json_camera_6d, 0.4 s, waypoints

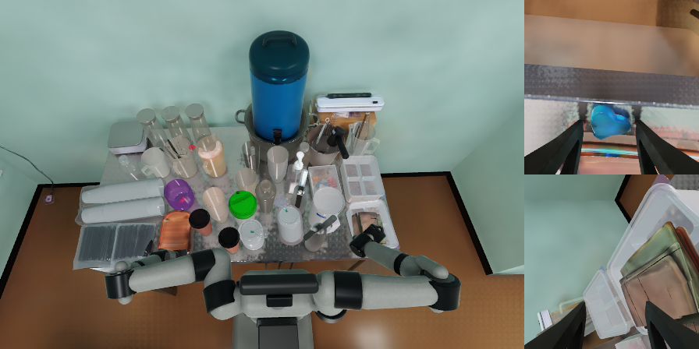R 467 235 1170, 65 -19 73, -39 74 54, 47. L -377 386 1327, -1 27 96, -99 11 -4, 42. Camera 1353, -2 -49 -87
{"right": {"position": [0.467, 0.235, 1.170], "rotation": [0.649, 0.641, -0.410, -0.389, 0.743, 0.545], "gripper": 0.047}, "left": {"position": [-0.377, 0.386, 1.327], "rotation": [0.114, 0.957, -0.267, -0.993, 0.108, -0.037], "gripper": 0.042}}

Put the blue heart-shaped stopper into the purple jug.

{"right": {"position": [0.467, 0.235, 1.169], "rotation": [0.652, 0.637, -0.412, -0.386, 0.746, 0.543], "gripper": 0.048}, "left": {"position": [-0.379, 0.389, 1.326], "rotation": [0.123, 0.953, -0.278, -0.992, 0.114, -0.046], "gripper": 0.026}}
